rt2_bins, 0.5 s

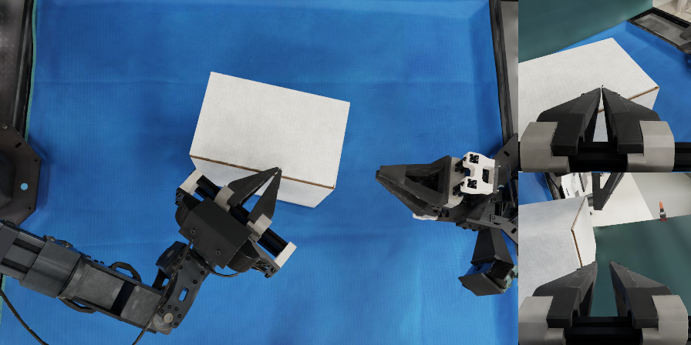R -12 -153 222, 21 98 2, 11 -4 99, 11. L -16 -4 225, 76 -60 -24, -62 -79 -1, 0. Camera -129 24 789, 20 -2 -98, 1 -100 2

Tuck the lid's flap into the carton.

0 128 128 128 128 128 128 212 120 134 138 128 128 128 255
